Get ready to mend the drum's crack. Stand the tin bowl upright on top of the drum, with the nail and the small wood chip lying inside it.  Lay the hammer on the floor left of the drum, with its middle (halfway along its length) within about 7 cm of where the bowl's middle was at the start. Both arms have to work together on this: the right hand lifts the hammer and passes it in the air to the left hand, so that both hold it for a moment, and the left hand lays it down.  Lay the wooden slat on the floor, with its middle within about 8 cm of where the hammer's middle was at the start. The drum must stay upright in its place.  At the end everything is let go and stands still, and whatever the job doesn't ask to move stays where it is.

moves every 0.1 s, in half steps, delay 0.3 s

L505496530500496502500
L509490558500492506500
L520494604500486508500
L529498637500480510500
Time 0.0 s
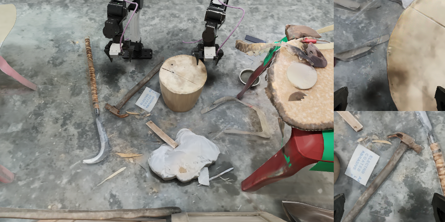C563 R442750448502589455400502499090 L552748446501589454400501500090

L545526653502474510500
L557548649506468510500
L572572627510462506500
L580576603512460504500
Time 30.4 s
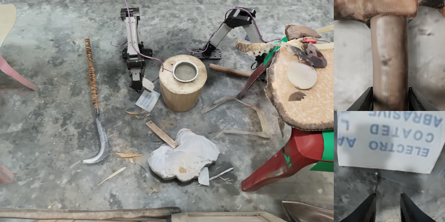C563 R460810442498600497469496405024 L656820470538592490467503406035

R500498508 L502548506500498500529
L492522510500498502526
R502498496 L466486521504498508500
R502498496 L451448527506498508500
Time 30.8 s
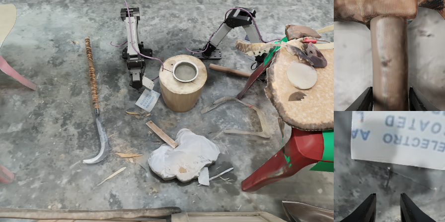C563 R459810446497600503469502405024 L658821469540591489467503406049

R502498494 L445410527504498506500
R502498494 L456382521500498498500
R502498494 L464380519498496496500
R502498494 L468402515500496498500
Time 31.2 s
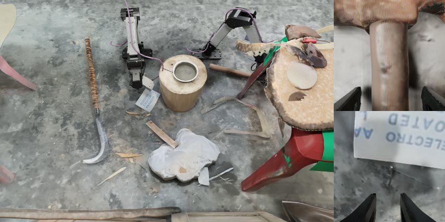C563 R459810446497600504469503405024 L657819470541590488467503406062

R502498494 L474416514500496498500
R502498494 L480444514
R502498496 L482464514502494502500
R500498494 L486478512502494504500
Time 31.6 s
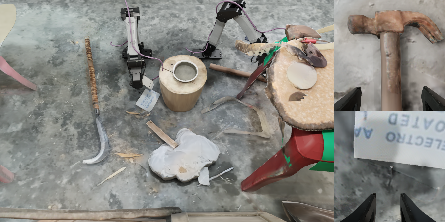C563 R459810446497600504469503405024 L654803471546588485466502406062

R500500496 L488480510502494502500
R500500496 L492478508
L492478508
L494478506
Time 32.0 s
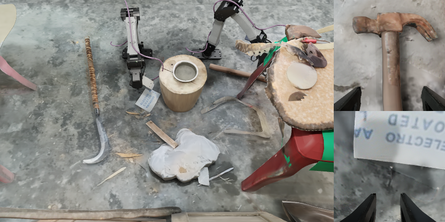C563 R459810446497600504469503405024 L653799471546588486466503406062

L498482504
L498492502
hold
hold
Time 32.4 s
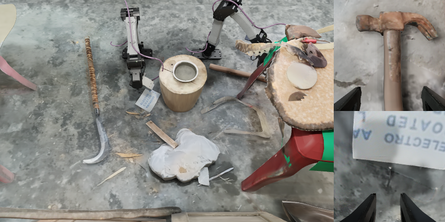C563 R459810446497600503469502405024 L652797472546588487468503405062

hold
hold
R496524500
R492550498
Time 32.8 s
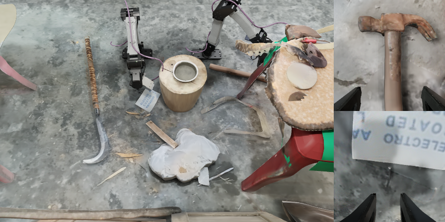C563 R459810446497600503469502405024 L652796472546588487469503405062

R492566502
R494570504502500500495
R496552502
R498538498
R496530498
R496528502
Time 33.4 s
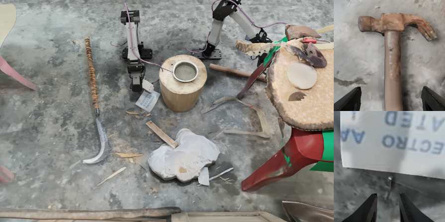C563 R459819446497600505468504405021 L652796472546588487469503405062

R496526506
R496524510
R496518510
R496514510
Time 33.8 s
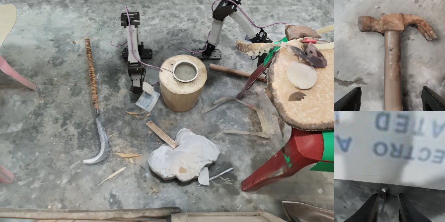C563 R459823444498600502468501405020 L652796472546588487469503405062

R496512510
R496512510
R496512510
R496514510
R496514510
R496512510
R496512510
R496512510
R496512510
R496512510
R496512510
R496508510
R496506510
R496506510502498500480
R496506510502498500480
R496506512502498500494
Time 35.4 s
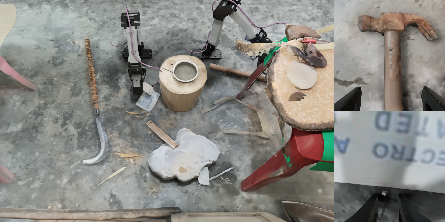C563 R459824445498600503468502405020 L652797472546588487469503405062

R496506514
R496506514
R496506514
R496506514
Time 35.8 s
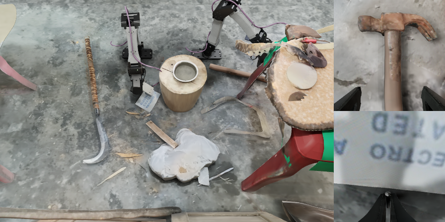C563 R459824444498600502468501405004 L652797472546588487469503405062

R496506512
R496506512
R496506512
R498506512
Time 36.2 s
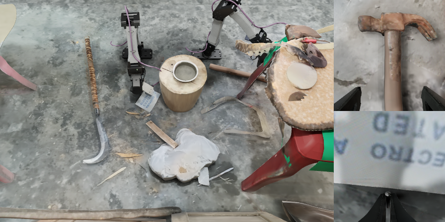C563 R459824444498600501469500405004 L652797472546588487469503405062

R496506512
R496506512
R496506512
R496506512
R496506512
R496506512
R496506512
R496506512
R498474512
R498444512
R496398510504504498497
R496354494496506494497
R498326482488512486497
R502322492488516478497
R516328504493520472497
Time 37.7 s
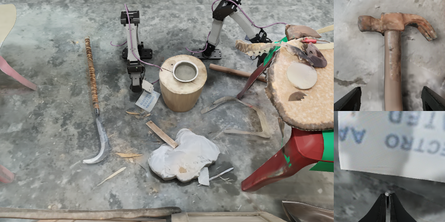C563 R458818446498600504469503405004 L652797472546588487469503405062

R530332507493524468497
R554334505489526464497
R570338505487528462497
R590344504487530462497
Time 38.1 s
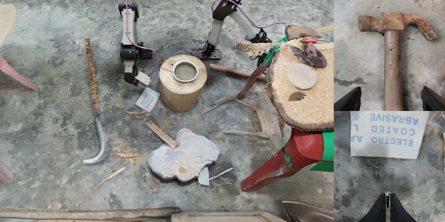C563 R458792440508599493462497408004 L652797472546588487469503405062

R604350502485530462497
R620360498485530462497
R626368496485534462497
R634378492485536462497
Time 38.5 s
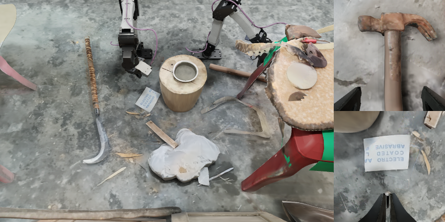C563 R466769438522596484451496413004 L652797472546588487469503405062

R638388487485536464497
R642406479485538464497
R645420465483540466497
R639446459485542470497
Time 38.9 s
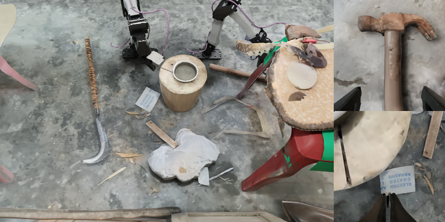C563 R486752438534590474442498418004 L652797472546588487469503405062

R631456454486540474497
R607480454490538482497
R589496456492534486497
R555516463496528494497
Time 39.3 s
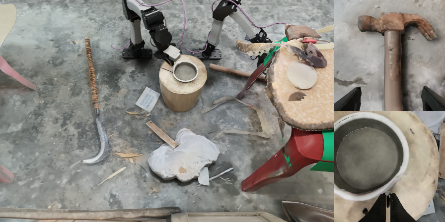C563 R509745438541585467434503425004 L652797472546588487469503405062

R533526471498522498497
R516524476498516500497
R512526480500510502497
R516516482498508500497
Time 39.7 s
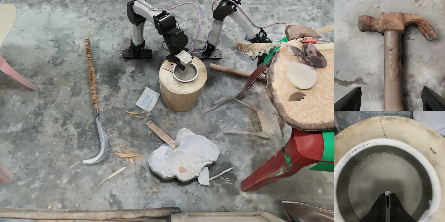C563 R522751435537586466426506433004 L652797472546588487469503405062

R518510484496506498497
R516500486494506496497
R516490486492504496497
R516488486492504496497
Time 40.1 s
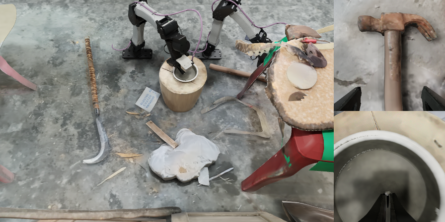C563 R521756435533589468424505436004 L652797472546588487469503405062

R516488486492504496497
R516488486492504496497
R516488486492504496497
R514488486492504496497
R512488488494504496497
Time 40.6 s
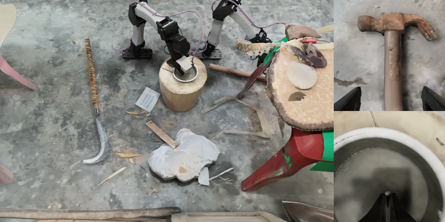C563 R521757435533589468423505436004 L652797472546588487469503405062

R508490490496502496497
R504490494
R500490498
R498490500
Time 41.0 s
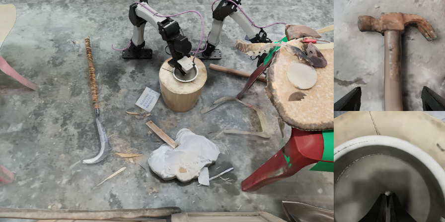C563 R523757434533588466423505437004 L652797472546588487469503405062

R498492500
R498494502
R498498502
R498498502
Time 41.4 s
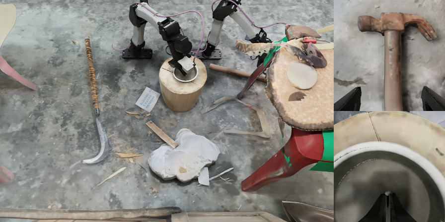C563 R524757433533588465422505437004 L652797472546588487469503405062

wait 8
R498498502500500500515
R498498502500500500515
R498498502500500500512
hold
hold
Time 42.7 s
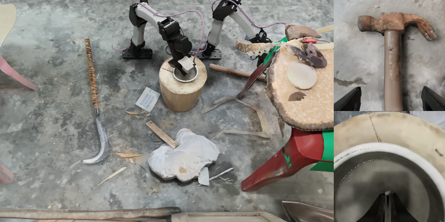C563 R524756433534587465422505437012 L652797472546588487469503405062

hold
R498476502
R498452502
R496428500500502500500
R494432498504504502500
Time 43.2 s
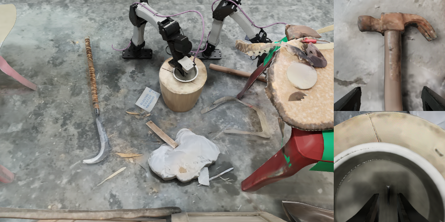C563 R524756433534587465422505437018 L652797472546588487469503405062

R472466489514518502500
R452490483522532502500
R423520469530552499500
R409534454532564495500
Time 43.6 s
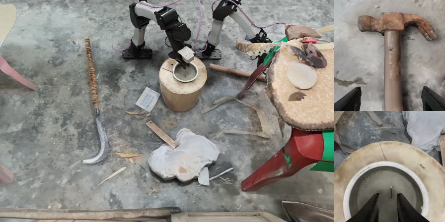C563 R524738432539582458422505437018 L652797472546588487469503405062

R399558448536574493500
R399566442536578491500
R403580440536580491500
R405584440536582491500
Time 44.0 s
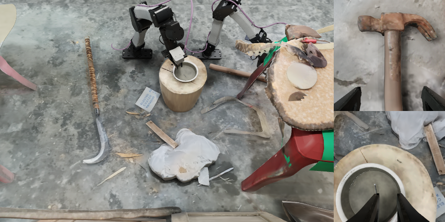C563 R513735427533584457410513458018 L652797472546588487469503405062

R411598442538582491500
R415606444540582491500
R425622451542582493506
R433630457544582495506
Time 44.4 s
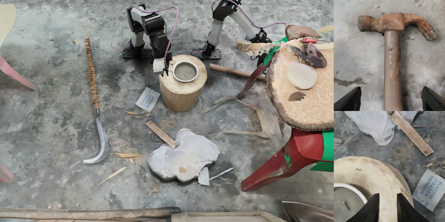C563 R497742419522588458403523498018 L652797472546588487469503405062

R443642467546580497500
R449648471548580497500
R452662479550580499500
R458670483550580501500
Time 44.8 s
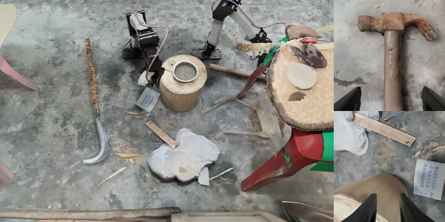C563 R486755412512594468411525539023 L652797472546588487469503405062

R466680491548572501500
R472682491542564501500
R480670496532548501505
R488654496522534500505
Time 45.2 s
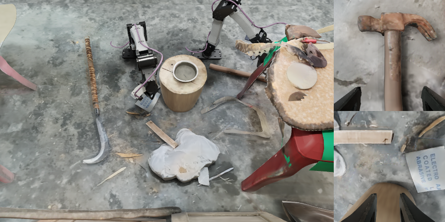C563 R479776408505599486433514573023 L652797472546588487469503405062

R494626498512520500500
R498606496508512502500
R496576496506508502500
R496554498506506502500
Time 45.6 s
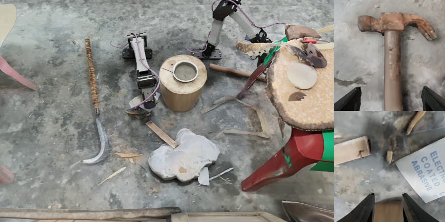C563 R477799408503600500451502587028 L652797472546588487469503405062

R494542506508504502500
R494540512512504504500
R492538518514504504500
R492536518514504504500
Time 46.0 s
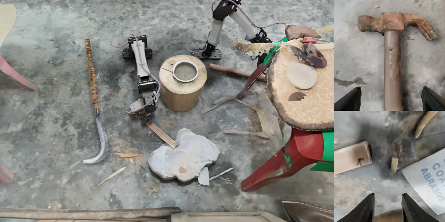C563 R477805406504600497453504588028 L652797472546588487469503405062

R492534518514502504500
R492524516510502502500
R494512510506502502500
R496502506
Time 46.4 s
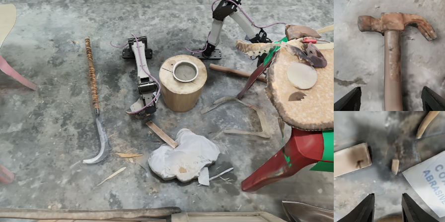C563 R477808406504600499454503589028 L652797472546588487469503405062

hold
hold
hold
hold
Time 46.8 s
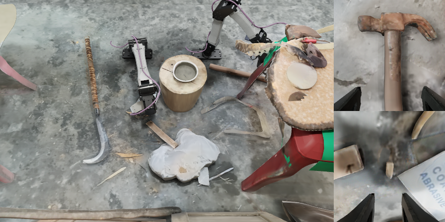C563 R477810407503600502455500589028 L652797472546588487469503405062

hold
hold
hold
R492520494500508500500
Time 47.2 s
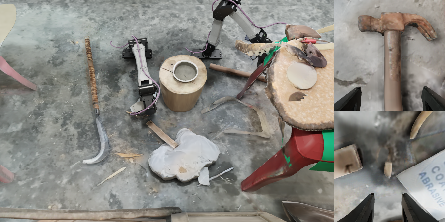C563 R477810408503600503455499589028 L652797472546588487469503405062

R484542490500518500500
R484562490498516500500
R490574494500512500500
R498562494
R504546488
R504530488494500500500
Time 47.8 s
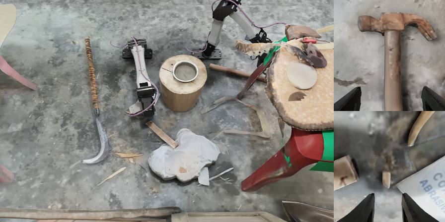C563 R474816408503600504461498592028 L652797472546588487469503405062

R504524490494500500500
R504520494
R502518496
R502514498
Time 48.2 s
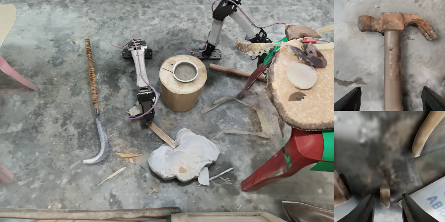C563 R474822407503600504462498593028 L652797472546588487469503405062

R502512498
R502512500
R502510500
R502510502
